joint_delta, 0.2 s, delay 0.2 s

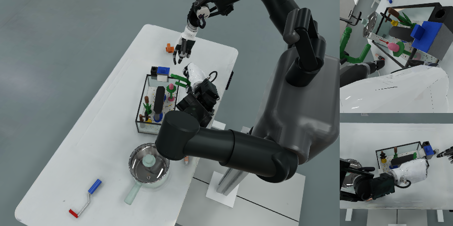R joints 103 -37 -42 70 31 17 -34, 432 -181 171, -1 90 -43, 55 -35 -76, 37, tips -30 95 192, -31 166 205, -32 117 142, -51 122 141, -69 129 139. L joints -103 19 22 -114 114 -2 28, 329 -60 211, 47 -17 -87, 0 -98 19, 14, tips 12 105 198, 12 153 207, 20 115 147, 38 118 146, 56 125 146. Camera 148 525 1002, 21 -46 -86, -91 -41 0

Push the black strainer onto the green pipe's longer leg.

R509552431438443574578507t500500500i500500500 L500500500500500500500486i500500500l500500500
